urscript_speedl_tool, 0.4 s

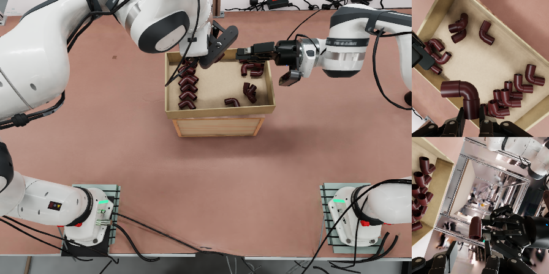R 91 645 487, -100 0 0, 0 -94 -34, 41. L -18 636 486, 12 96 24, -70 25 -67, 23. Camera 1047, -2 95 32, 100 2 0

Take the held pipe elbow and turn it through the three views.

speedl(in_tool([0.000, 0.000, 0.000, 0.00, 0.00, 0.00]), a=5) # right
rq_move(137) # right
speedl(in_tool([-0.001, 0.000, -0.001, 0.00, 0.00, 0.00]), a=5) # left
rq_move(255) # left
